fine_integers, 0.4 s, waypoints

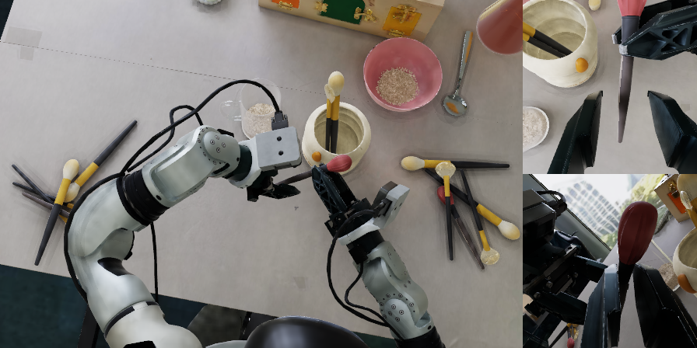R 305 20 155, 69 72 10, 54 -42 -73, 10. L 292 59 135, 17 -69 -71, -93 -35 12, 38. Camera 91 54 908, 24 6 -97, 25 -97 0
30538,2038,15465,-15982,176,-12072,1024,29216,5927,13518,20893,-13730,7589,3801

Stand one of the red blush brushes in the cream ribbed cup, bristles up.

30679,1945,15830,-16114,44,-12110,0,28269,8675,15616,21247,-13426,7747,3940
